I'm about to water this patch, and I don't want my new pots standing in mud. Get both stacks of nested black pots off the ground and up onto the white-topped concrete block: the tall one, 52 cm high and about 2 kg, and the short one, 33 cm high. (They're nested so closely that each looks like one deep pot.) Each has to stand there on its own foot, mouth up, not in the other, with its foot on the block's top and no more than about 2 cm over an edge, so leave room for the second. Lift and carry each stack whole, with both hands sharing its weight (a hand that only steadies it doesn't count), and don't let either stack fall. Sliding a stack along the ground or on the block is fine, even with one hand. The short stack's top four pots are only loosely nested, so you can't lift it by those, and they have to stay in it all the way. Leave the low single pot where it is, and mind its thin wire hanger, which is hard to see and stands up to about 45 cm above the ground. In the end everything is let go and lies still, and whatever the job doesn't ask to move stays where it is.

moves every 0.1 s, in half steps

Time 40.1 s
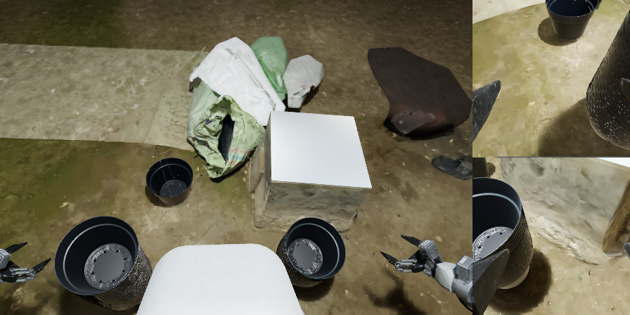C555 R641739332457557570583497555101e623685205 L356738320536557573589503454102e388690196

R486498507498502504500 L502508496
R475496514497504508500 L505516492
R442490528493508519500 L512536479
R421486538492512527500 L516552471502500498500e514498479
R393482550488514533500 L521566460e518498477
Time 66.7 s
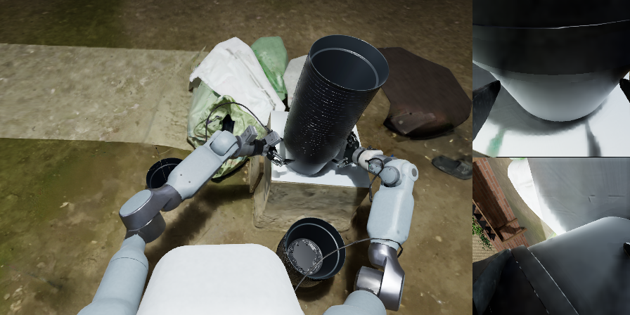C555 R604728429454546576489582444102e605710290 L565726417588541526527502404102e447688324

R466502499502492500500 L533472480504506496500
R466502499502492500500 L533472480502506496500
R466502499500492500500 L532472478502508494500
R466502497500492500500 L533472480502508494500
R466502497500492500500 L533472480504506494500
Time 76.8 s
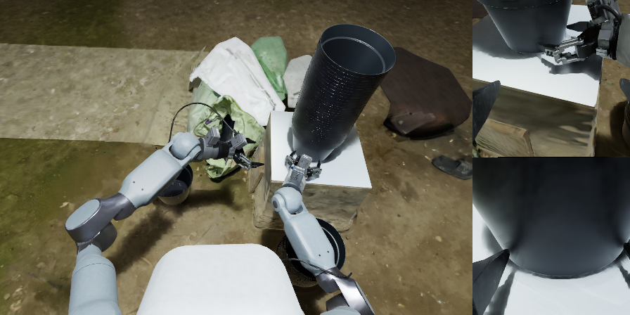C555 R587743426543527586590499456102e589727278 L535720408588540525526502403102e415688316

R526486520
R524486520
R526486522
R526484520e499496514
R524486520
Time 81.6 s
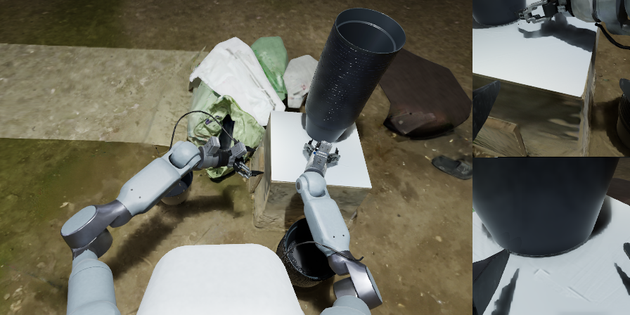C555 R607742441540528587591498458102e594720287 L535725402588541524526501403102e412692313

R497478376494468504485 L506570417498506504500
R504476369494462502474e605472350 L508570415498506504500
R500480370492458503482e601446352 L510572415498504504500e483544455
R508492367490460501473 L510574415498504502500e486548453
R512500367490458499481 L512574415498504500500
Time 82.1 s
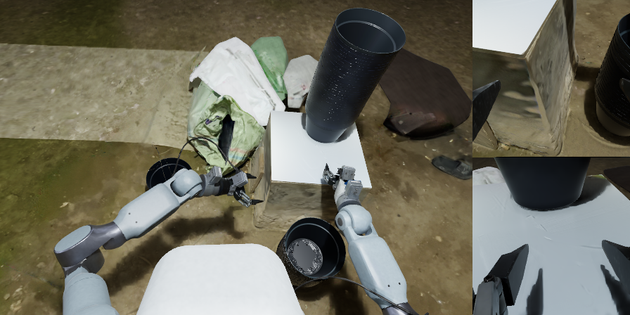C555 R610737406506536593600499493065e622707249 L536745381587544520522501403102e407702302

R512526371488456501473 L510580419498504502500
R521544372486458499482 L514586413498506504500
R525572382486460497475 L518592414498506504500
R532590391486460497483e515446455 L518592420e509544457
R537610403486464497477e507476481 L517590427498504502500e513546457
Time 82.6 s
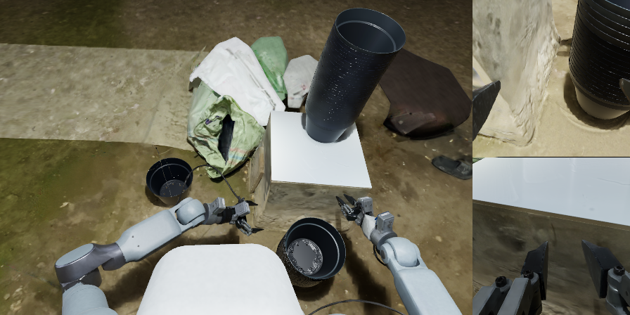C555 R613748380473543586595499530033e634685230 L539764363587547518519501402102e405709293

R542616415488468497485 L521584428496504502500
R532622421488470497482 L517582439
R530626424490474497489 L517588435
R521624430492478497490 L517592435496502504500
R517628431492482497495 L522592440496504504500
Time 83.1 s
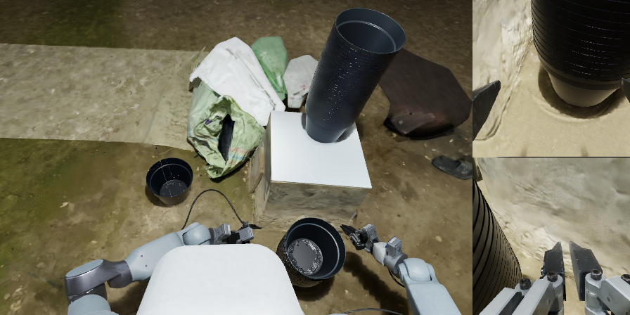C555 R619778360452550572582498557007e632690234 L544787346586548514517500401102e410718285

R507628435492484499491 L524592450e540538471
R502628440494488498494 L523598452e546542469
R496628444496494500500 L525598458498500502500
R492626446496496500500e446580528 L526596466
R490610453 L524586472498502504500
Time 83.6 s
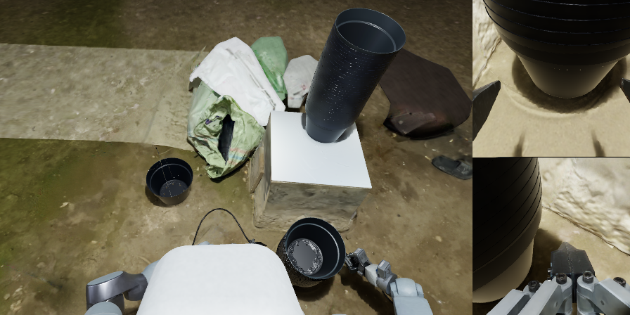C555 R617809346446553565576499565000e622707241 L551808335586549513515500401102e421726280

R493592464498500502500 L518578475
R498564474 L511554487
R499546480 L507540489
R499522488 L502522496
R496510494 L502508498
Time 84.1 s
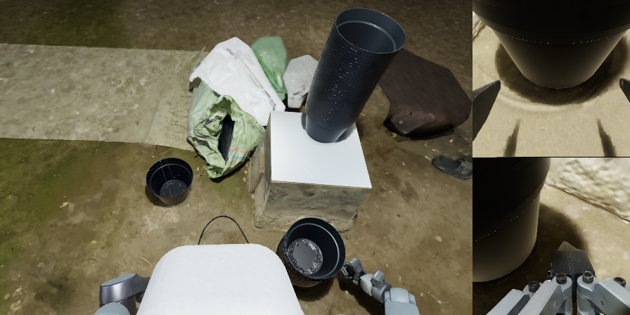C555 R617820342446553565576499565000e616714247 L554818333586550512514500401102e428729280

R494504496
R494504496
R494504496
R494504496
R496502496
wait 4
R492500501 L506502502
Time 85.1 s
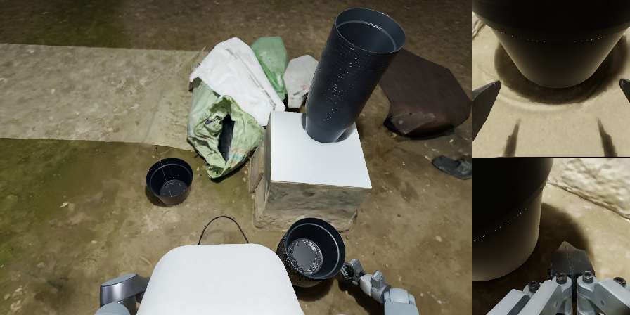C555 R617821341445553565576500565000e616714247 L554818332586550512514500401102e428729280

R484500499 L514502501
R470502498 L530500502
R458502497 L538500505
R462500497 L533500506
R468498496 L521502506
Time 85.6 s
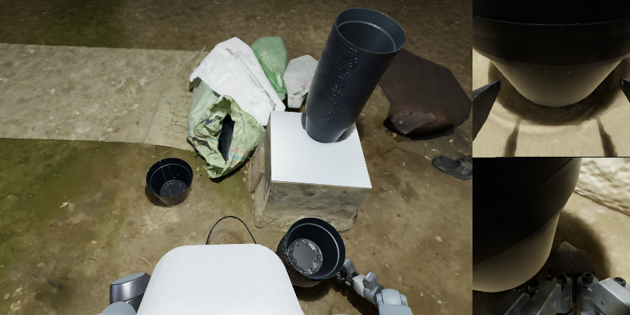C555 R609821340445553565576500565000e616714241 L562818333586550512514500401102e435730281

R480498498 L510504505
R484498499 L512500505
R488500499e489508491 L510496505
R488500497500498500500e489510491 L510494503
R486498497 L512492501500500498500
